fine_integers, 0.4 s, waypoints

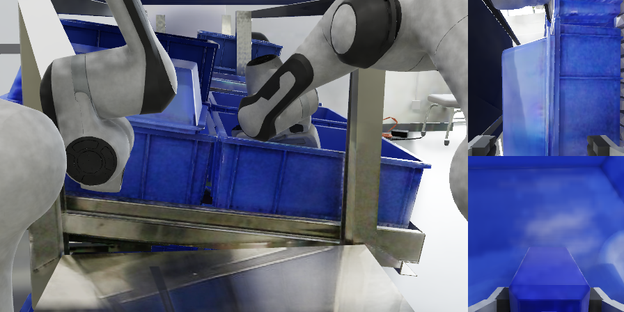R 777 -146 104, 26 -22 -94, -34 -93 12, 48. L 502 209 268, 100 2 -2, -2 15 -99, 78. Camera -470 73 451, 97 -8 -24, -8 -100 0
77672,-14611,10361,28952,-4770,4379,4816,50235,20906,26798,-11212,12781,-10719,7764

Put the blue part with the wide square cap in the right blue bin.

78275,-14072,9313,29292,-4463,4076,555,50234,20902,26798,-11209,12783,-10722,7799
